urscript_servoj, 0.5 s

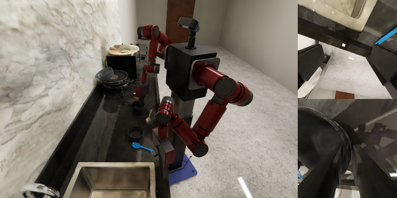R joints 27 119 111 94 145 -6 -66, 319 -105 43, 19 19 -96, -69 -68 -27, 14. L joints -120 -82 110 -115 -28 141 -38, 378 436 79, -4 0 -100, 3 -100 0, 78. Camera 587 818 730, -28 -78 -56, -94 34 0
servoj([0.4778, 2.0754, 1.9409, 1.6356, 2.5280, -0.1118, -1.1569]) # right
rq_move(211) # right
servoj([-2.0940, -1.4314, 1.9260, -2.0142, -0.4957, 2.4585, -0.6574]) # left
rq_move(0) # left

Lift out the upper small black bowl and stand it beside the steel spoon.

servoj([0.5190, 2.0502, 1.9699, 1.6639, 2.5255, -0.1303, -1.1636]) # right
rq_move(197) # right
